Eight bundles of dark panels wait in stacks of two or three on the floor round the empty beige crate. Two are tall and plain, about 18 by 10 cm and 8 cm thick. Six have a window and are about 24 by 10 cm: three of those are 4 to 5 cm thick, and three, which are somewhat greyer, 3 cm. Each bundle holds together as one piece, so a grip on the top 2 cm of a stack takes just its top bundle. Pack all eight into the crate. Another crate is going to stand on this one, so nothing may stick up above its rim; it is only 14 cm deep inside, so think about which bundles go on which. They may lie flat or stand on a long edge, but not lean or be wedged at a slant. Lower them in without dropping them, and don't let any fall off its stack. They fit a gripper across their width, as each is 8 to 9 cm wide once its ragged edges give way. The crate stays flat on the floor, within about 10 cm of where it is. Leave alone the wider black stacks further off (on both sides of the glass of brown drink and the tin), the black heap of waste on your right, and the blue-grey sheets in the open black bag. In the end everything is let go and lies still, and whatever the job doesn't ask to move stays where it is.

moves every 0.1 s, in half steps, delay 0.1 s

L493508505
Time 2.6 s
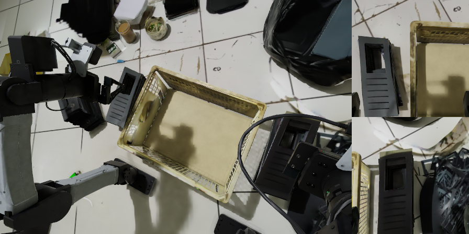C568 R540611257521587545591499459098 L414612310520588544592499460098

L487516507
L474534516502496499500
L460544520504494499500
L455550518504494499500
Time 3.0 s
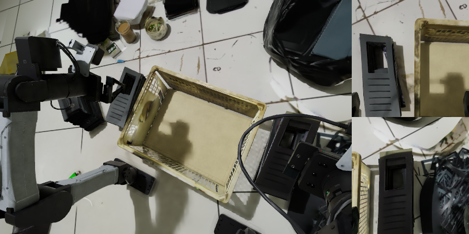C568 R540611257521587545591499459098 L411618312518589543593499463098

L457548517504496499500
L460548518506498498500
L460550518505498496500
L461550516505498496500
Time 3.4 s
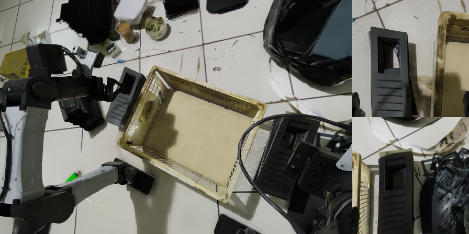C568 R540611257521587545591499459098 L403628316514589544595500468098

L465546515505498496500
L480528509505500496500
L484522508505502496500
L487522511505502496500
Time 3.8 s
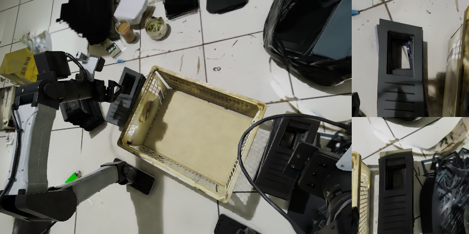C568 R540611257521587545591499459098 L397637319513589544596501471098

L484524510505502496500
L488522508503504497500
L492516507
L496514506503504497500
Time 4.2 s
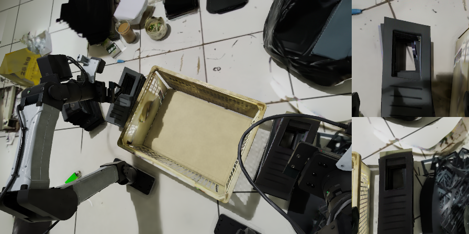C568 R540611257521587545591499459098 L394641320513588545596501471098

L499514504
L499516503
L499514504
L499512504
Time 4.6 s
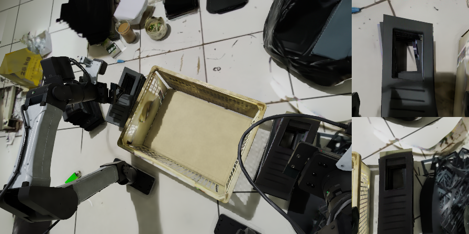C568 R540611257521587545591499459098 L393645320513588545596501470098

L499508504
L499504503
hold
L501498504
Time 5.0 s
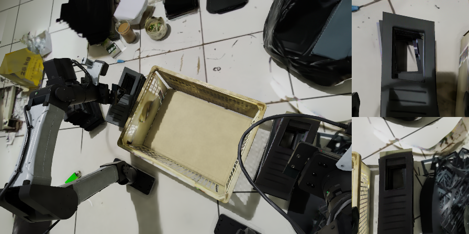C568 R540611257521587545591499459098 L393646320513588545595501470098

L501496504
L501496504
L501498502
hold
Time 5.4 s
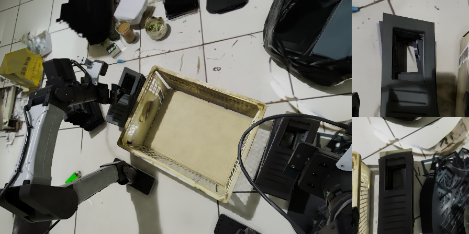C568 R540611257521587545591499459098 L393646320514588546595501470098

hold
hold
hold
hold
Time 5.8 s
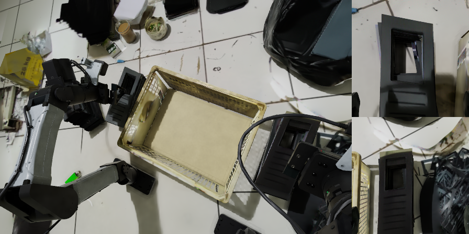C568 R540611257521587545591499459098 L393646320515588546595500470098

L500506500
L500514500
L499534496499500498500
L497550492502500499500
L499566490499502498500
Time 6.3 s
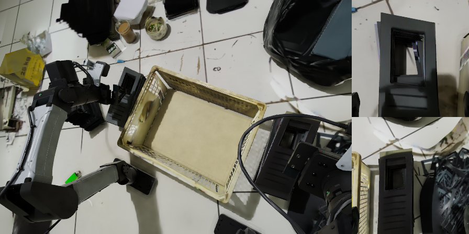C568 R540611257521587545591499459098 L393650321515587547595500470098

L500572489
L502566493
L502564493
L502556495
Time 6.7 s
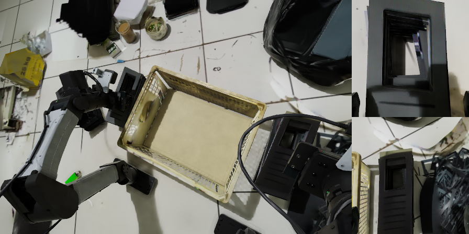C568 R540611257521587545591499459098 L393662320516586548595500469098

L501550496
L501536496
L501524496
L501512497496500499460
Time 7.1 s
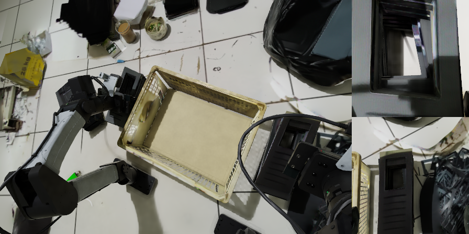C568 R540611257521587545591499459098 L393669320516587547595499469098

L500508500496500499460
L502506499496500499460
L502506499496500499460
L502506499496500499460
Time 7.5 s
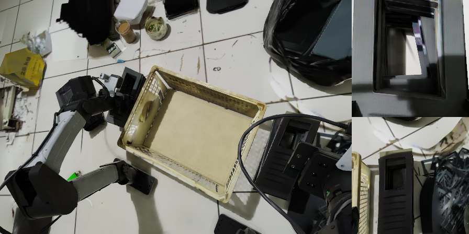C568 R540611257521587545591499459098 L393670319516587547595499469084

L502506499
L502506499496498501490
L502504499
L502506499
L497478510503500501490
L493448522509498501490
L494426532514500504490
L494402532518500502490
L494378532520500503490
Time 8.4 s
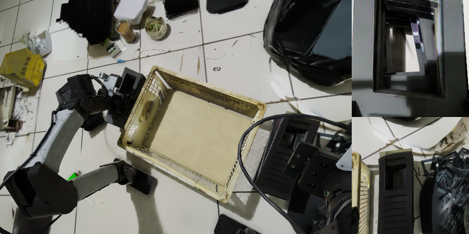C568 R540611257521587545591499459098 L393667319516588544595498469084

L495390527520500503490
L500382523523500505490
L505376515520500503490
L511362513520500503490
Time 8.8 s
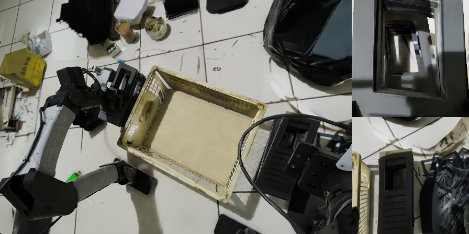C568 R540611257521587545591499459098 L393658319517589543595497469084

L519358510525500504490
L527362503525498504490
L528376496520498503490
L535394490518496502490
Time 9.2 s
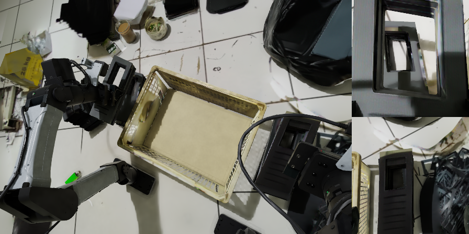C568 R540611257521587545591499459098 L396643318517588544595498468084

L539410484516494503490
L550426474511496502490
L554434473511496502490
L558444471511496502490
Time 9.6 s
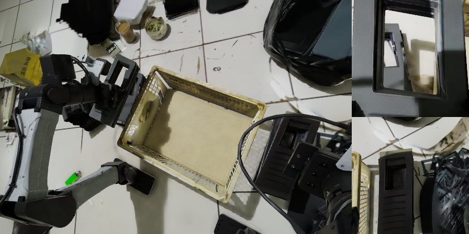C568 R540611257521587545591499459098 L404637314518589541594497465084

L557454469511494502490
L559454469515494501490
L559456469516492498490
L558464465515492499490
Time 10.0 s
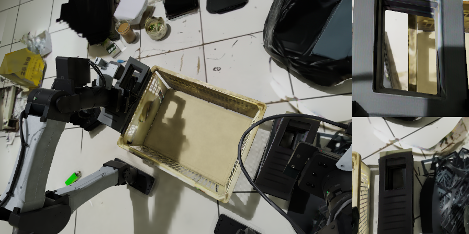C568 R540611257521587545591499459098 L416635308519590539592498461084

L557472463513490500490
L555482464510488499490
L553486464510488499490
L551490465510488499490
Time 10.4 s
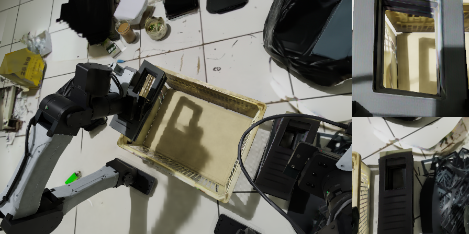C568 R540611257521587545591499459098 L429634302520590540590499457084

L552490467512488498490
R496510501 L553494469512488498490
R491518503 L554496473512488498490
R483538506500502500500 L556500478512488498490
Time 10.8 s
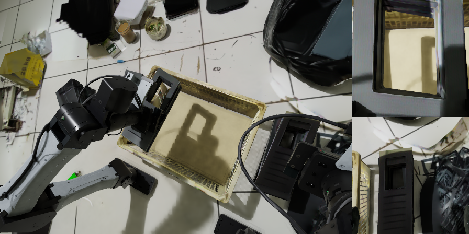C568 R540613257520587544591500459098 L440635294520590539589500454084

R471548508 L558502478511488496490
R466558506500504500500 L557502480511488496490
R470556504500506500500 L553502481511488496490
R481538500500508500500 L535496492511486496490
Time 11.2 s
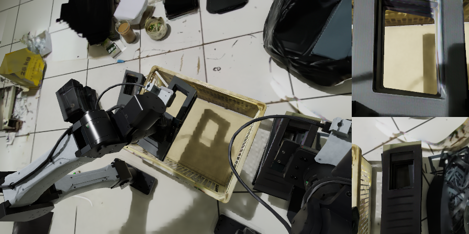C568 R536623260519588544592501460098 L452639287520590538588501453084

R487532498502508499500 L528496496513486493490
R489526500503506497500 L524494502514488493490
R487526500 L523498500514490493490
R490522501 L517502500511490496490
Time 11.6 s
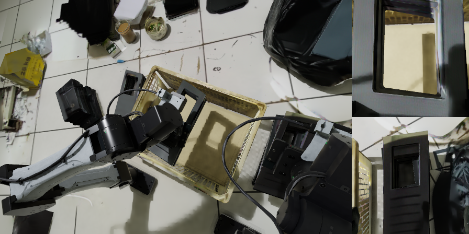C568 R533630260518589543591501458098 L458642284520590539589500455084

R494514500 L511496502511492496490
R496508499 L506494506513492495490
R497506499505502496500 L501496510513492495490
R497508499 L498498511511494496490
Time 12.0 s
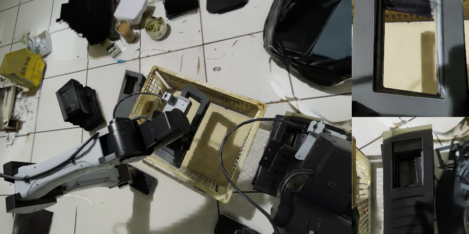C568 R532634261519589542590501457098 L460645283519590540590500456084

R497510499 L498500511511494496490
R497508499 L498498511511494496490
R497504499 L498494511511494496490
L498486511511494496490
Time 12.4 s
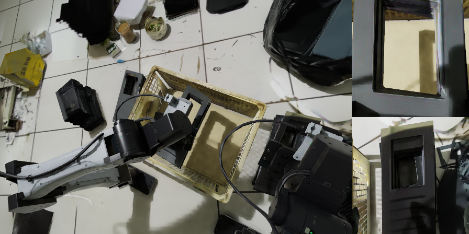C568 R532637260519589542590502457098 L460648283519590540590501456084

R498494501 L500482511513494495490
R498492501 L500482511513494495490
R500492500 L500482511513494495490
R500494500 L500482511511496494490
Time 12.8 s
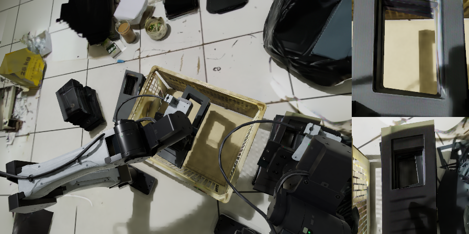C568 R532637260519588543590501457098 L460648283518590540590501457084

L499482509509496495490
L498484505507498495490
L497486503505498496490
L498490501
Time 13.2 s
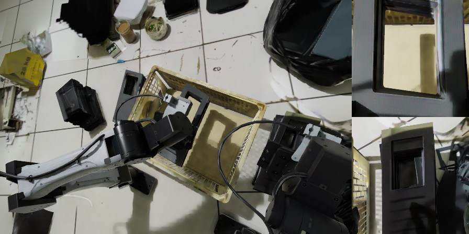C568 R532636260520588544590501457098 L460647284518588544591502458084

L500494500
hold
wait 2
R500508500 L502512499
R500518500 L499524498
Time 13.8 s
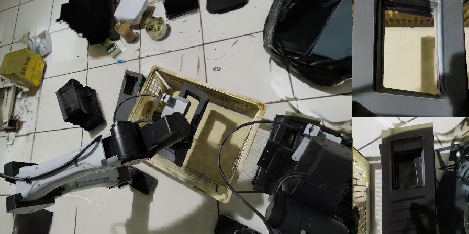C568 R532636261521587544590501457098 L460646285519587545591501459084

R498542501 L497548497500504500490
R497560503 L494564496
R496574501 L494578496498504505490
R497578499 L494584494496504508490
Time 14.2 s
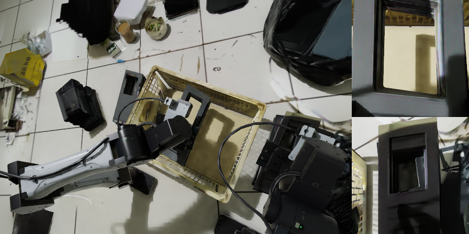C568 R532644262521587545590501457098 L460654285521586546591499459084

R497574497 L494586496496504508490
R498570494 L494590494497504510490
R498562494494500502500 L494594494497504510490
R498558494491500503500 L492594494495504510490
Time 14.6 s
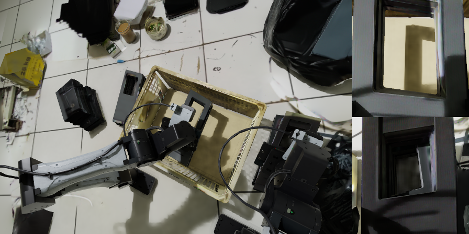C568 R531657262520587544590501457098 L460666285522586546591499458084

R499542498492500503500 L490586495495502510490
R499536498494500502500 L488580496495502510490
R501522497494500502460 L490568495497502510490
R501514497496500501460 L490560495497504510490
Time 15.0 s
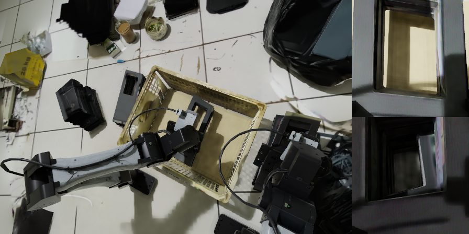C568 R531662261520588543590501457089 L460678284522586546591499458084

R501504497498500501460 L490546495497504510490
R501498497500500500460 L490536495496504508490
R501498497500500500460 L492524496496502508515
R502500499 L492520496496502508515
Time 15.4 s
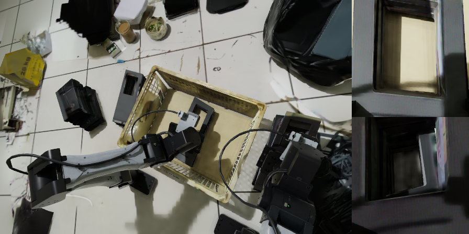C568 R531662261520588543590501457080 L459683284521586546591500458084

R502500499 L492518496498502507513
R501500497 L492518496496504508500
L492518494496504508500
L492520494496504508500
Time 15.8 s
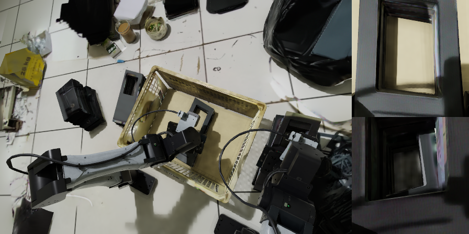C568 R531662261520588543590501457080 L460683285522586546591499458097

R508472510503500497490 L494516496496502508500
R512444523507500495490 L497508497497502503500
R514438527509500495490
R515412531513500493490
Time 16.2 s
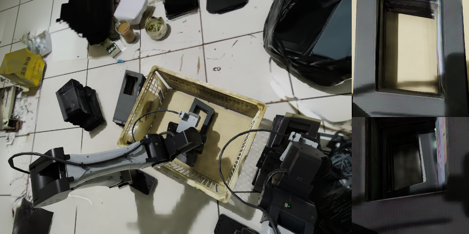C568 R531661261520589542590501457080 L459684284520587546591501458097

R511396526511500494490
R509408525509500495490
R501390532511500494490 L508476499
R485376531509500495490 L516454503501502496500
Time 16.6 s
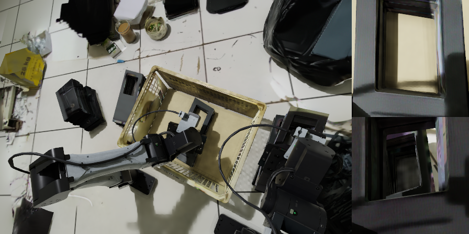C568 R531650262520588543590500457080 L459684284519587545591502458097

R472374540511502496490 L521414505501502491500
R466386548515504495490 L524384508504502486500
R464426542510506499490 L513378512503502484500
R464452536506508500490 L503388514504500486500
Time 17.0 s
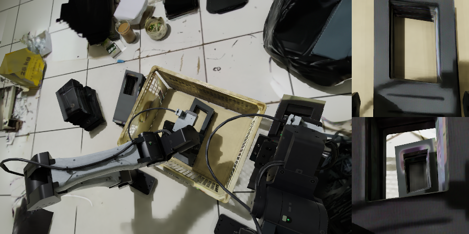C568 R525635266519588544592500460080 L458675284518588544590504457097

R466464531504508499490 L488398515500500489500
R480466526506508498490 L495426515500498489500
R471472531508508497490 L487428517502500489500
R458478536508508497490 L472428516501500491500
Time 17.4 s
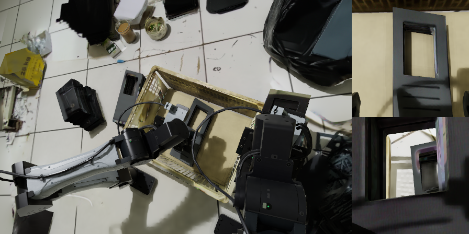C568 R518634269519589543592500460080 L455662285519587545590502457097

R464480532506506498490 L478438516501500491500
R463482534506508498490 L477438519503500490500
R456484537506508498490 L459448517501498496500
R439482543508508497490 L442446521501486496500
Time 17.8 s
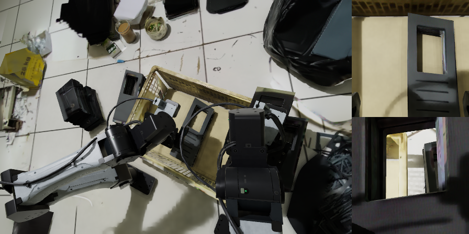C568 R510636272519589541592499460080 L448655286518588544591502458097

R435480544508508499490 L441442525504476492500
R435476544510510499490 L439448526504472492500
R434474542510512499490 L435454525502470493500
R431476539510512499490 L432454528504472492500
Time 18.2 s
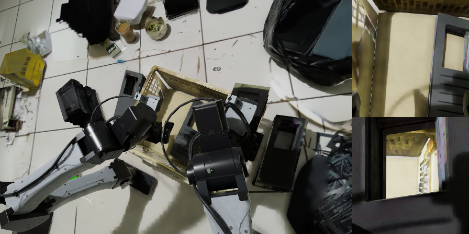C568 R497637277518590540592498462080 L436650289512588545595503469097

R430476537510512499490 L432454528506474492500
R429476533512510498490 L431456526504478492500
R428476532512510498490 L430458525504482494500
R427478528512510498490 L430458525504486494500
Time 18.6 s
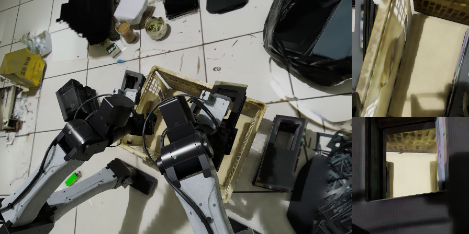C568 R484638280519590540592497462080 L422646293504588547599503486097

R426480526512510498490 L432460524504488494500
R426484524512510498490 L432458524504490494500
R426488524511510500490 L434460523502492495500
R434504523511510500490 L433460521502492495500
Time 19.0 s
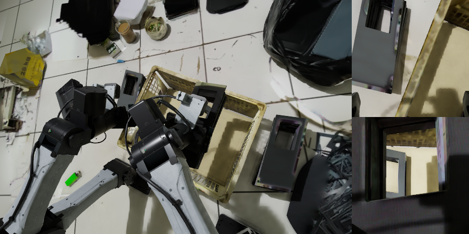C568 R470639281520590540592497461080 L408643297498588547600502499097

R440518523511510500490 L434460523505492496500
R463524521512508498490 L434464523503492497500
R483528519512508498490 L435464525503492497500
R502518512507506495490 L433466526503492497500
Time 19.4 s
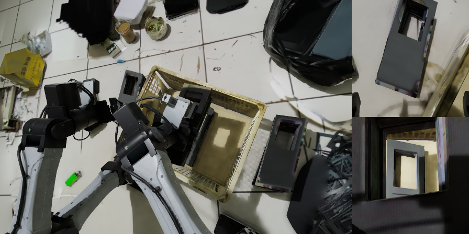C568 R461644283519589542592499460080 L395638300493587548599502511097

R509508507504504494490 L433464526503492497500
R506494511507504495490 L433464526503492497500
R505494509507504495490 L432462528505492496500
R505494509507504495490 L430464529505492496500
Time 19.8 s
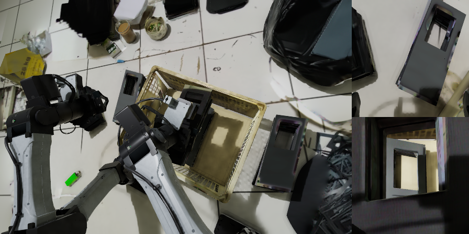C568 R461646283520589541591499459080 L381636304488588545598502520097

R505492509505502496490 L430464529505490496500
R503494509505502496490 L429464527508488497500
R500494506 L427464528508486497500
R500496506 L425464528508482497500
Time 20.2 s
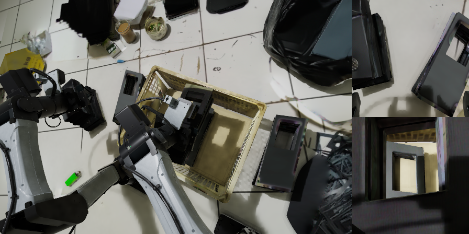C568 R462646283521588543591498458080 L368633308485589544596502529097

R498496505 L423464529506480498500
R497498503 L421468528506474498500
R495498504 L418468527506468498500
R494498502 L418474525506472498500
